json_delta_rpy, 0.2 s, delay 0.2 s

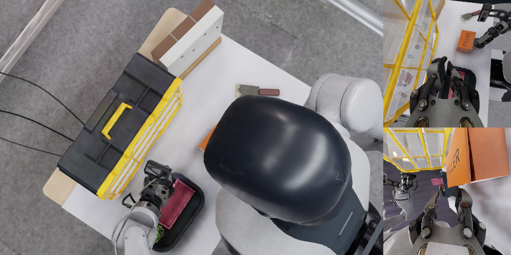R 143 -76 72, 72 63 -27, -20 -18 -96, 39. L 273 77 207, 14 -78 -62, -98 -17 -1, 0. Camera 163 116 1601, 8 -13 -99, -85 -53 0

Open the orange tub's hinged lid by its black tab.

{"right": {"position": {"x": 6.9, "y": -1.5, "z": 17.3}, "grip": 0.33}}
